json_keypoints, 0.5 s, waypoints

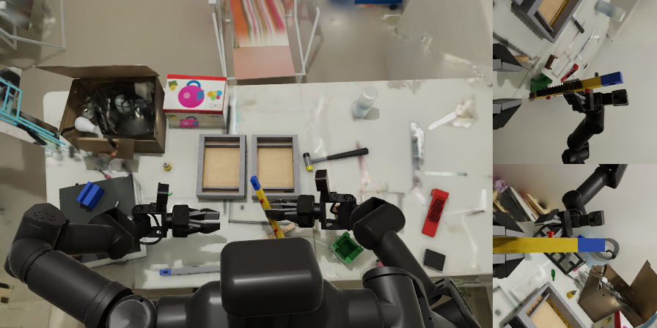R 276 -40 217, 10 97 -23, 77 -22 -60, 18. L 257 124 190, -1 -99 -15, -84 -8 54, 32. Camera 36 23 1308, 33 0 -94, -3 -100 -1
{"right": {"points": [264.0, -155.8, 244.3, 261.7, -35.3, 228.4, 291.0, -43.8, 205.5]}, "left": {"points": [257.9, 242.3, 208.7, 235.3, 121.6, 204.6, 279.3, 125.8, 176.3]}}

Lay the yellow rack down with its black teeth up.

{"right": {"points": [270.4, -122.1, 224.3, 267.9, -1.7, 222.6, 283.8, -3.2, 210.6]}, "left": {"points": [256.6, 193.0, 188.7, 233.5, 73.1, 200.9, 275.4, 73.1, 170.9]}}
